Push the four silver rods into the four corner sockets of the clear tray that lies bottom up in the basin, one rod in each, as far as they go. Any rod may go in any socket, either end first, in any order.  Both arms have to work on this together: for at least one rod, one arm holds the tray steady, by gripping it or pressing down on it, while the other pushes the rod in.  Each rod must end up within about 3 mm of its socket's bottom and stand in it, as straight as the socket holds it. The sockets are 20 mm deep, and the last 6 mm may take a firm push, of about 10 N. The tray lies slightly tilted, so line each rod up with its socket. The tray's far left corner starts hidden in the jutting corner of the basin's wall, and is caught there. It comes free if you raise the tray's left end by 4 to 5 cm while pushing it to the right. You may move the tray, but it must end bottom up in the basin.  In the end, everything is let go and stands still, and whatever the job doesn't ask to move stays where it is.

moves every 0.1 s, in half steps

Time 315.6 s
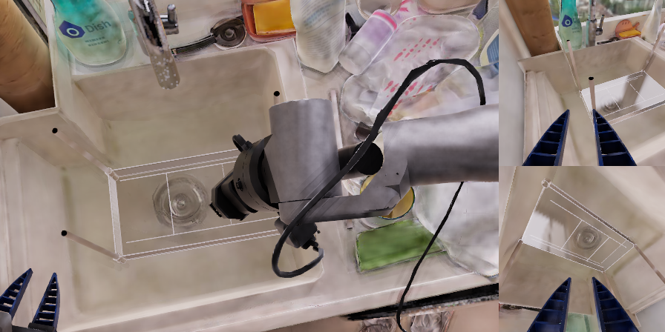C574 R493706305473596513429489431028e576618289 L427696271515542590599499484031e412638149

R559502539494516495500
R560500544497516494500
R560502544497518494495
R558502545497518494495
R560504546495518492500
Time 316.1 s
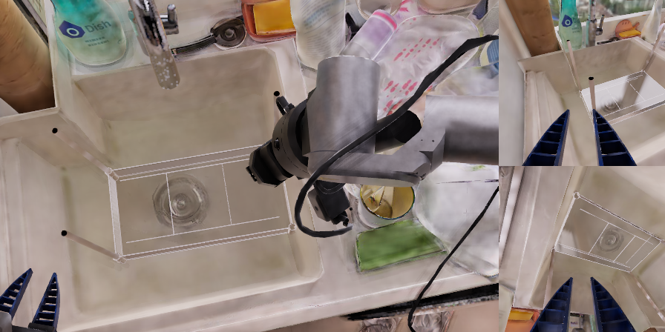C574 R508706316481597512419491442023e583618287 L427696271515542590599499484031e412638149

R560502548497518492500
R558504547499520492500
R558504547497520492500e512516497
R556506549497520492500e508518501
R552508551499522494500
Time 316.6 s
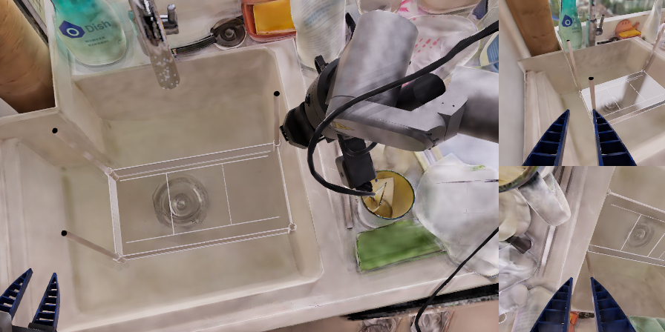C574 R522707329490599512409496458023e585620287 L427696271515542590599499484031e412638149

R552508549499522492500
R550516551497524490500
R546520552499524490500
R538518546501522490500
R531528541501522490500
